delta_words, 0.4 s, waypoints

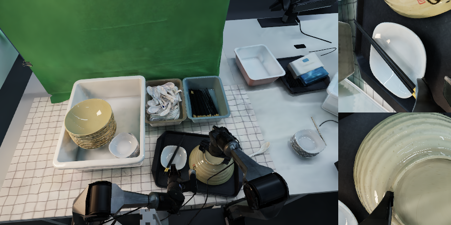R 184 895 379, 7 99 8, 84 -1 -55, 92. L 6 922 302, 4 73 69, 9 68 -73, 24. Camera 990, -2 82 57, 100 3 0

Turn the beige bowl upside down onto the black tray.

R down 8 away 1 tipaway 0 close 36 L right 0 close 1
